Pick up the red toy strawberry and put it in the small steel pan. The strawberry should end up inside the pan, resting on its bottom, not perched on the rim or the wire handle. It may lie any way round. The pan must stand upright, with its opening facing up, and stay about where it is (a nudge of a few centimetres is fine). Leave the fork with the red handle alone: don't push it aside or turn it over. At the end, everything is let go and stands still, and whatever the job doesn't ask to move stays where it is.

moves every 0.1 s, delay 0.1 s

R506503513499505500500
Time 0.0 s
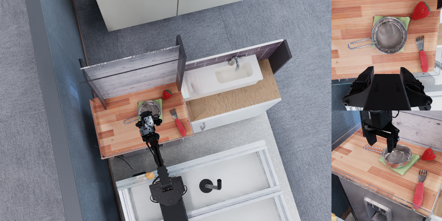C579 R483833304501600506402502483051

R511502528498511501500
R516507533497512501500
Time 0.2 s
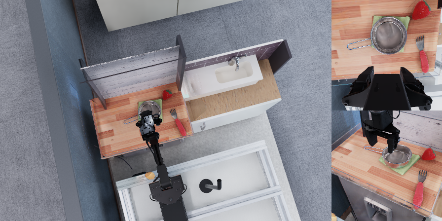C579 R484834306501600505401502484051

R517508531498512500500
R515507526498510501500
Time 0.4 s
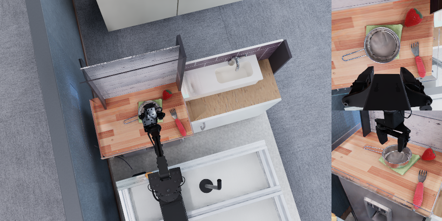C579 R487836312501600503400502491051

R509503516499506501500
R508502513499506501500
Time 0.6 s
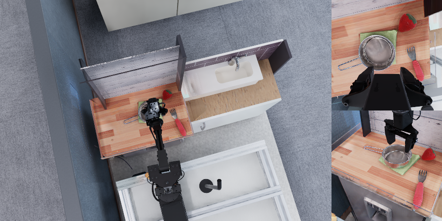C579 R489837316502600502400502496051

R507502514499506501500
R507503515499506501500
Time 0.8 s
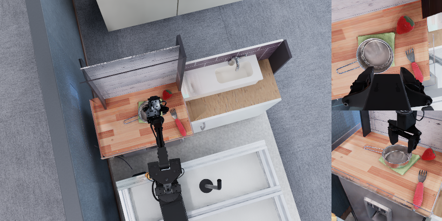C579 R490838318502600501400502498051

R506502512500505501500
R505501510500505501500
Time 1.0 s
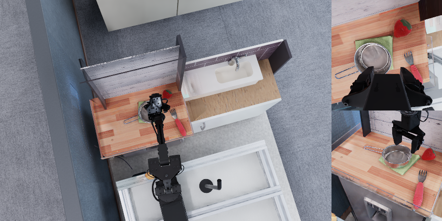C579 R491840321502600500400502501051

R505500509500505501500
R505500509500504501500
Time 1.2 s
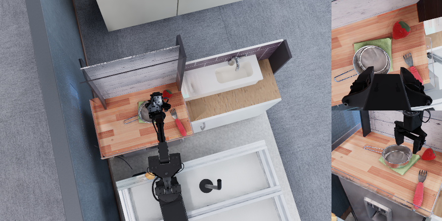C579 R492840322502600500400502503051

R505500509500504501500
R505500509500504501500
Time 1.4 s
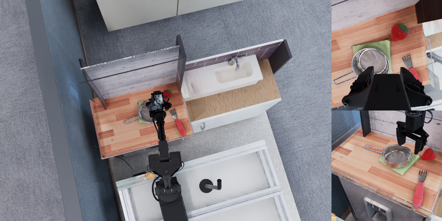C579 R492841323502600500400502504051

R504498507500503501500
R503497505
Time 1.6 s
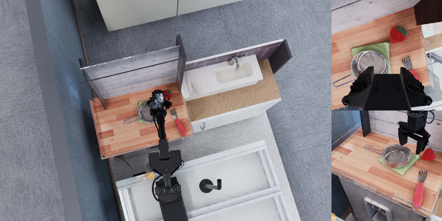C579 R493841324502600499400502505051

R502496503
R501496503
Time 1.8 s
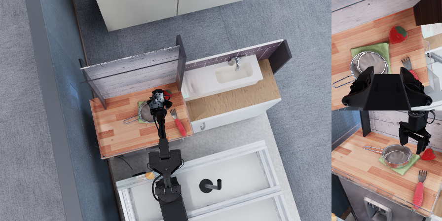C579 R493842324502600499400502505051

R501496503
R502496503
R501498502
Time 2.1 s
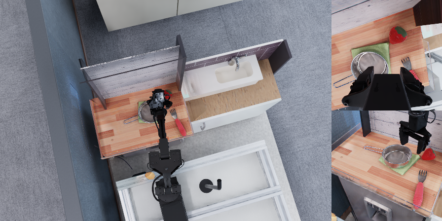C579 R493841325501600499400501506051

hold
hold
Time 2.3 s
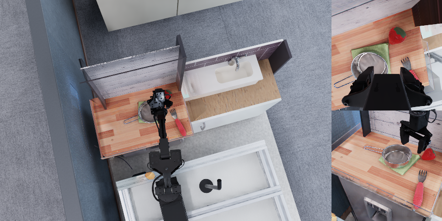C579 R493841325501600499400501507051

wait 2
R506502512
R513504524
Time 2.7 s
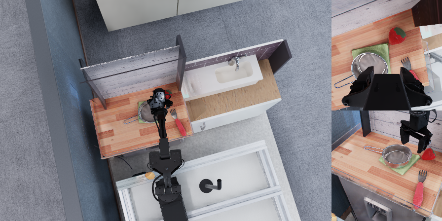C579 R493841326501600500400501507051

R517509530
R517512530
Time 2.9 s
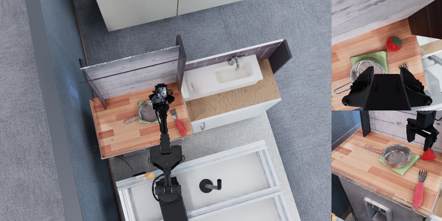C579 R496841332501600500400501508051

R513517524
R509520517
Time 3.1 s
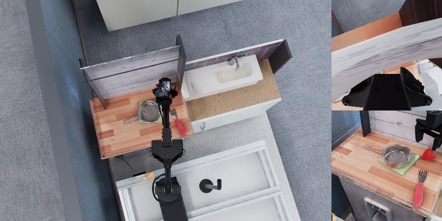C579 R499843337501600500400501509051

R505514509
R502513502
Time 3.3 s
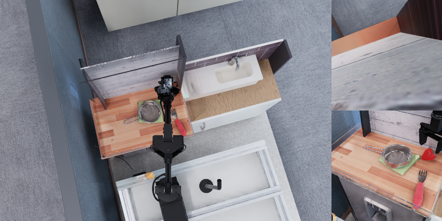C579 R501847340501600498400501509051

R500514499
R499514497
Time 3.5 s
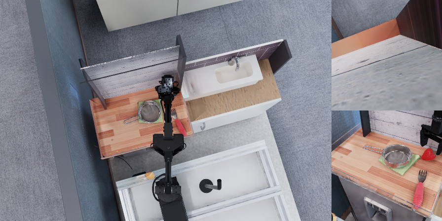C579 R501849341501600500400501509051

R500513496
R500511496
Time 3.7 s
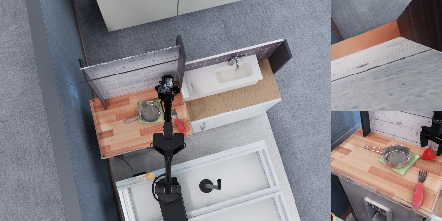C579 R501851341501600501400501509051

R500510497
R499510498
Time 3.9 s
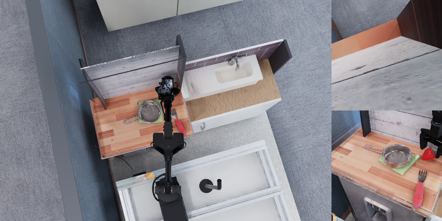C579 R501852341501600501400501509051

R499510498
R500511498
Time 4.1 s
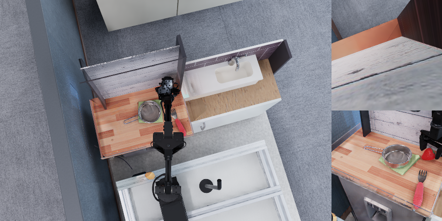C579 R501854341501600501400501509051

R500508497
R499505497499499500475
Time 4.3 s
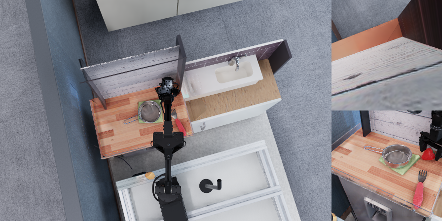C579 R501855341501600501400501509051

R499503498500499500475
R500502499500499500485
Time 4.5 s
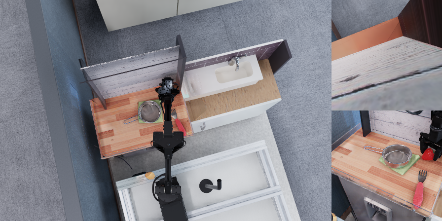C579 R501856341501600501400501509041

R500502498500499500486
R500503498500499500486
R499502498
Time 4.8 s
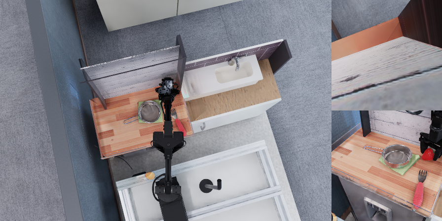C579 R501856341501600501400501509041

R500502499
hold
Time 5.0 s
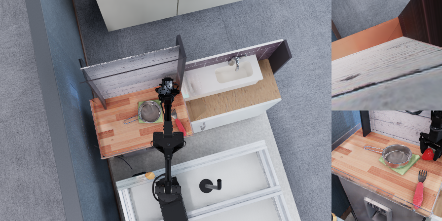C579 R501856341501600501400501508041

R500501499
R500487501
R499473503
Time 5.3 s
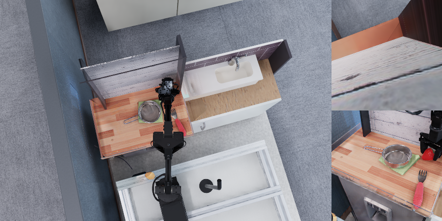C579 R501856341501600501400501508041

R493463497
R486457491
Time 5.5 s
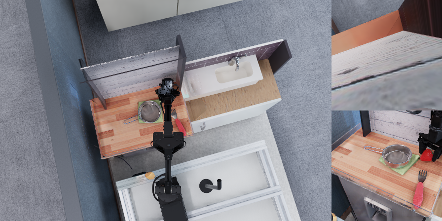C579 R501853338501600496400501508041

R478467484
R472481478
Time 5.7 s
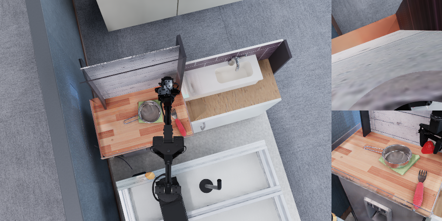C579 R500845337501600499400501510041

R475490481
R475493482
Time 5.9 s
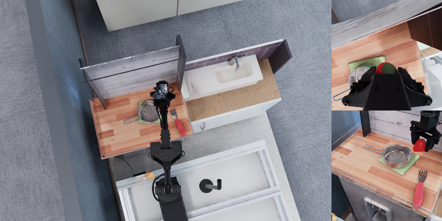C579 R495844332501600498400501509041

R474496479
R476497480
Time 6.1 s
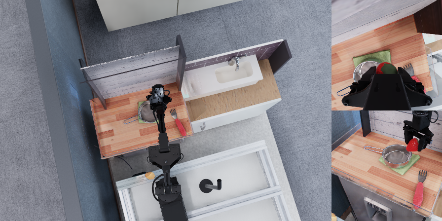C579 R491844328501600498401501510041

R479502485
R483507487
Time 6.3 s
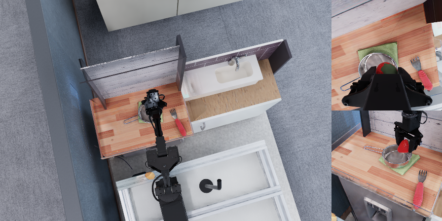C579 R487844324501600498400501509041

R486507489
R491506496
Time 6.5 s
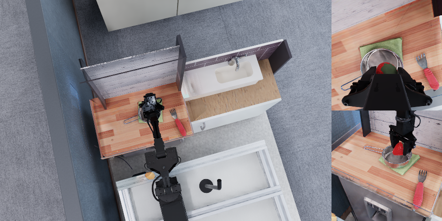C579 R484847321501600498400501509041

R495507500
R498508500
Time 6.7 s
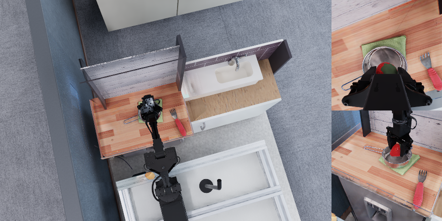C579 R483848321500600500400500509041

R498507500
R498507501
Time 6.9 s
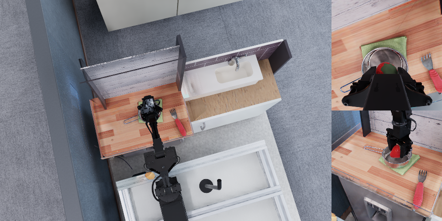C579 R483850321500600500400500509041

R498506501
R498506501
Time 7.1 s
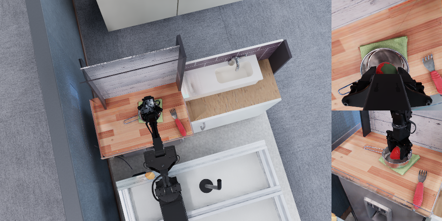C579 R483851321500600500400500509041

R498506501
R498504501
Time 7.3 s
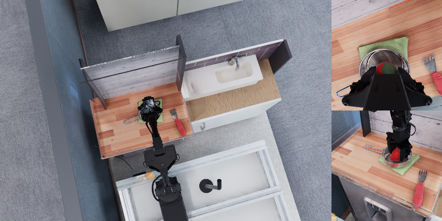C579 R483853321500600500400500509041

R498500501
R498499501
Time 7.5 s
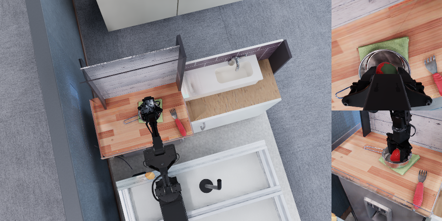C579 R483853321500600501400500509041

R498500501
R498500501
R498499501
R497499500
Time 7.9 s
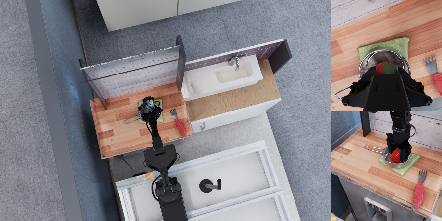C579 R483853321500600501400500509041

R498500500
hold
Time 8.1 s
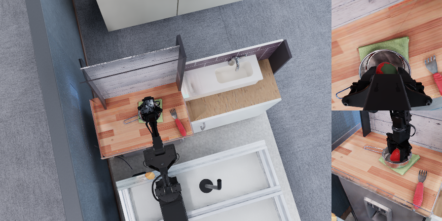C579 R483853321500600501400500509041

hold
R499499500500500500514
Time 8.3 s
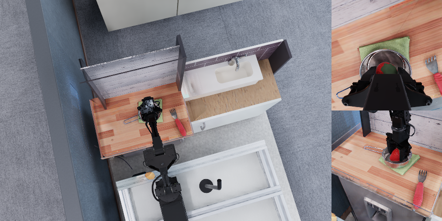C579 R483853321500600501400500509041

R500500500500500500511
R500500500500500500508
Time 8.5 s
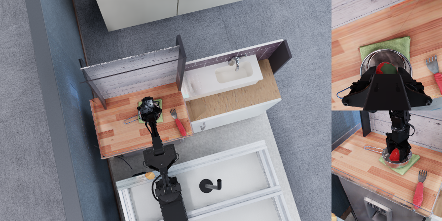C579 R482854320500600500400500509045

hold
hold
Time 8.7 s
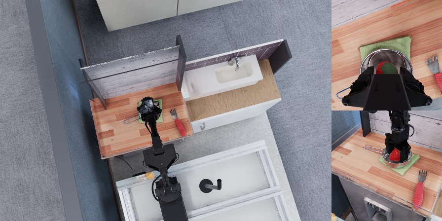C579 R482854320500600500400500508049

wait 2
R500485503
R499472505
R497461502
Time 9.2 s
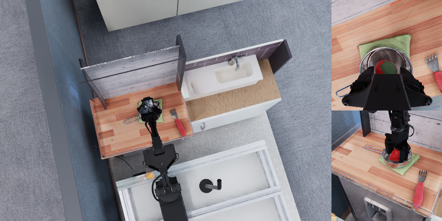C579 R482852319501600497400501508050

R495454500
R488460487
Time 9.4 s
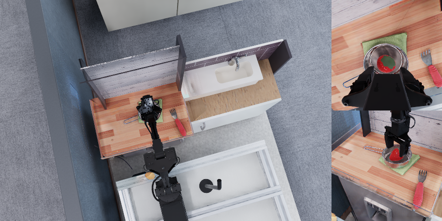C579 R482845319501600497400501509050

R481468477
R478473474
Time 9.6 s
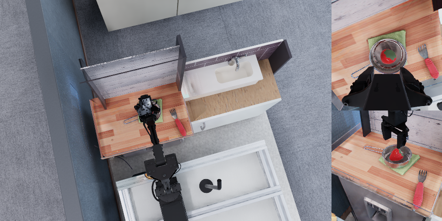C579 R480837317500600499401500511050

R478476474
R487486485
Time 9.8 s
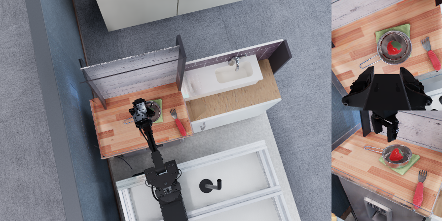C579 R475832313500600500401500510050

R495494494
R500499498
